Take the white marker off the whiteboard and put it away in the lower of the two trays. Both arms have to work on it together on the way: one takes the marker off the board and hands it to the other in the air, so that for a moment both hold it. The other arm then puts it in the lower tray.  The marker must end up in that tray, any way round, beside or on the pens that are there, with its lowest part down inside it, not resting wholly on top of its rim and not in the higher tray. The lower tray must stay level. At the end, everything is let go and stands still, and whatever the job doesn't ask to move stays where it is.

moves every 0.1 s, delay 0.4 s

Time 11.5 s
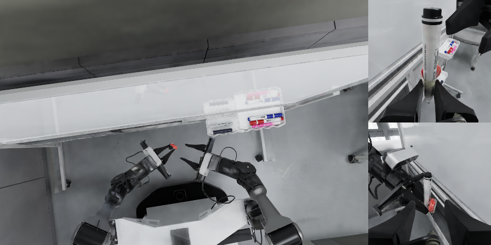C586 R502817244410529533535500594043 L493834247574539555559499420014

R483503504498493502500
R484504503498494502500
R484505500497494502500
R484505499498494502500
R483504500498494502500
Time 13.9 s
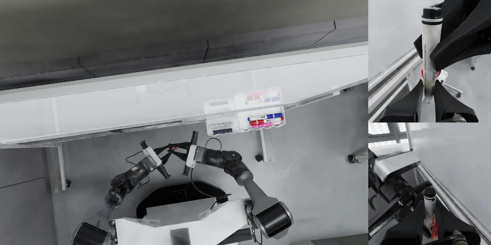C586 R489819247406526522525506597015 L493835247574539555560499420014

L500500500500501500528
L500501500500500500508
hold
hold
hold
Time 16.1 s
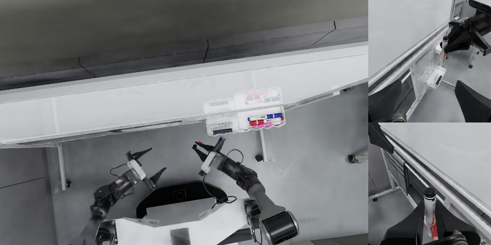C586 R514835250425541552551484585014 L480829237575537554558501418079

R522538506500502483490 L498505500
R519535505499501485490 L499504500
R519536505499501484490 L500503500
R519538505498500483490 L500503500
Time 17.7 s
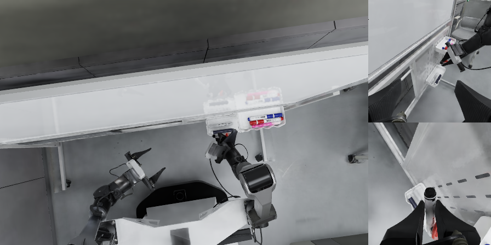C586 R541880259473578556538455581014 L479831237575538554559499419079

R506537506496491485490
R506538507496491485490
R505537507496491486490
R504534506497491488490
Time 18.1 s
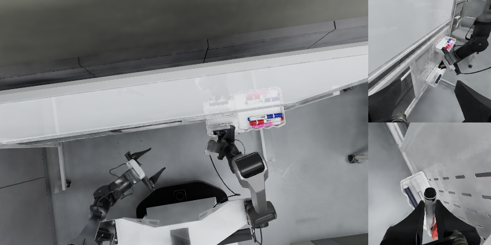C586 R545892263484583553527452583014 L479831237575538554559499419079

R502527504497492490490
R500522502497493492490
R498518502497494494490
R498516501497494495490
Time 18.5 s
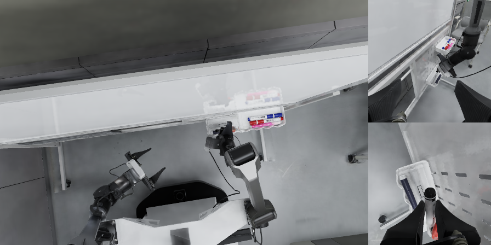C586 R548904266495586551514450586014 L479831237575538554559499419079

R497513500497494496490
R497511500497495497490
R497510499497495497490
R497509499497495497490
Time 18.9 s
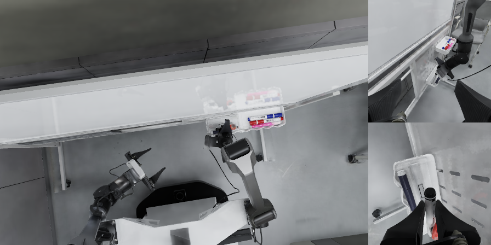C586 R549911268500587550506450586014 L479831237575538554559499419079

R497509499497495497490
R496508498497495498490
R495505497497496499490
R495503497497496499490
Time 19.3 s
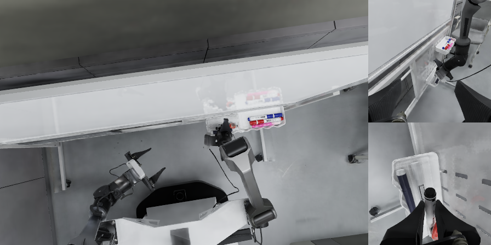C586 R550915269502587550502450587014 L479831237575538554559499419079

R495501497497496500490
R495501497497496500490
R495501496497496500490
R495501496497496500490
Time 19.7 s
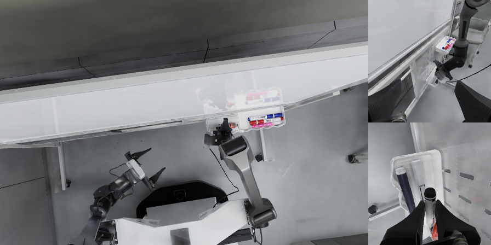C586 R550916270504587550500450587014 L479831237575538554559499419079

R495500498498497500490
R496500499499497500490
R496499501
R498498501
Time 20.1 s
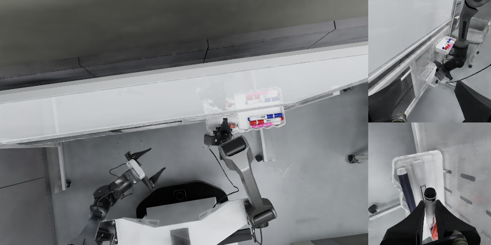C586 R550917269504587549500451587014 L479831237575538554559499419079

R498498501
R499498501
hold
hold
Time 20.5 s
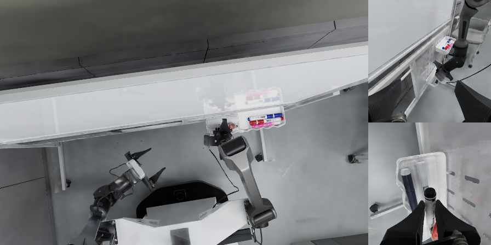C586 R550917269503588547498453588014 L479831237575538554559499419079

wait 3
R500503500
R500506501
R499508502
R500510501
R501513498
R501512497499501500490
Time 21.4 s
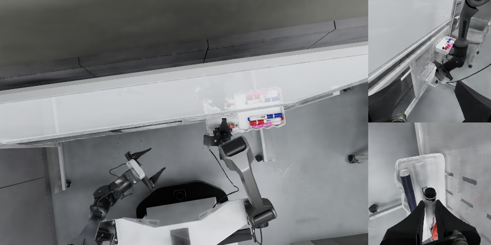C586 R549917269503588548497452588014 L479831237575538554559499419079

R501512498
R501512499
R501512500
R501512500
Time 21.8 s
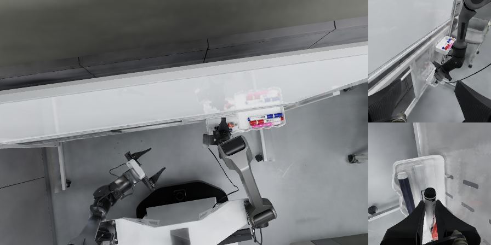C586 R549919270503588548497452588014 L479831237575538554559499419079

R501512500
R501511499
R501511499500501501490
R501510500
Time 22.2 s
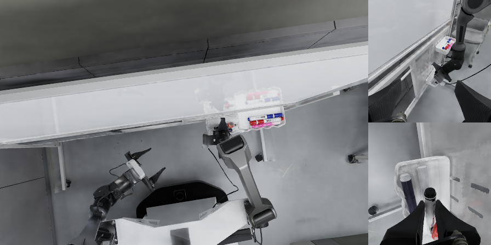C586 R548922270503588547497453588014 L479831237575538554559499419079

R501509500
R502507500
R502505499
R502504500
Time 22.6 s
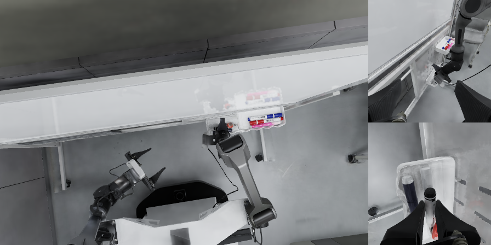C586 R548924270502588547497453588014 L479831237575538554559499419079

R502504500
R502504500
R503504499
R502503499
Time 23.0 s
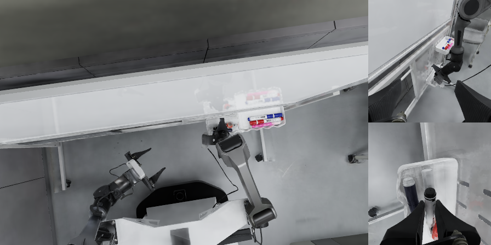C586 R548925270502588547496453588014 L479831237575538554559499419079

hold
hold
hold
hold
R501500501500500500514
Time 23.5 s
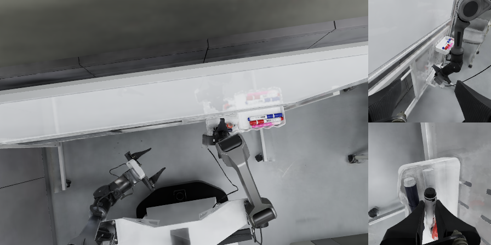C586 R548926270502588547497453588014 L479831237575538554559499419079

R501500500500500500509
R500500500500500500505
hold
hold
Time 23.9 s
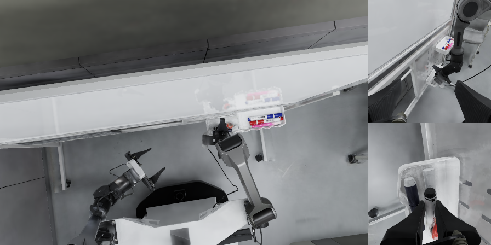C586 R548926270502588547498453588016 L479831237575538554559499419079

hold
hold
R500496498
R501493496
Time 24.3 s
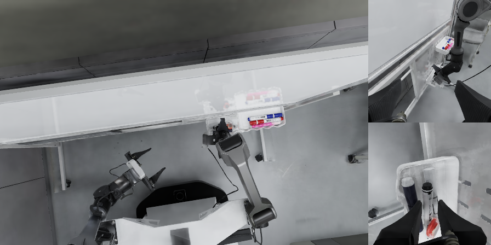C586 R548926270502588548498452588023 L479831237575538554559499419079

R502482491500500500507
R502470487500500501507
R501460483501500501523
R500454482501499501520
R500457483501499500529
R500463485501500500521
